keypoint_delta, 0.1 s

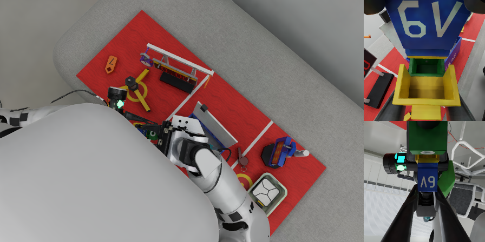R -83 562 63, -74 61 30, -21 21 -96, 19. L -72 638 77, 93 35 -12, -20 22 -96, 28. Camera 795, 0 99 15, 100 0 0

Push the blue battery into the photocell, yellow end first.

R500502501496506480504498517 L500500500506494527494506474
